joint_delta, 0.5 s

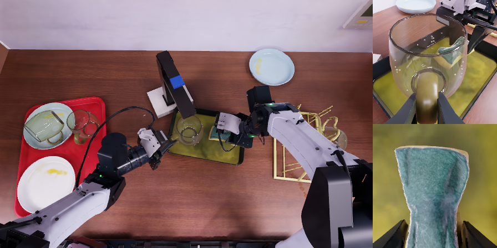R joints 5 111 72 -43 -19 -69, 365 -151 38, 8 33 -94, 97 -23 0, 44. L joints -16 89 25 38 37 16, 321 49 119, 52 -78 -34, -83 -56 1, 17. Camera 149 -1 707, 36 1 -93, 2 -100 0

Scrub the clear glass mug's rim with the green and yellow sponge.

R509501481512494504530 L499503501498499499483
